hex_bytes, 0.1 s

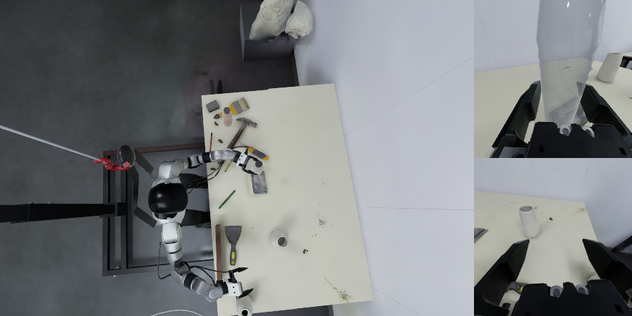R 62 1165 -325, 91 36 20, 23 -4 -97, 81. L 120 1228 175, 91 -2 -42, -42 2 -91, 53. Camera 1360, 1 98 19, 100 -1 0

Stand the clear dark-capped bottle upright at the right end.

8147B181C83E7F27E60007FC85F8247B47F87F8D73
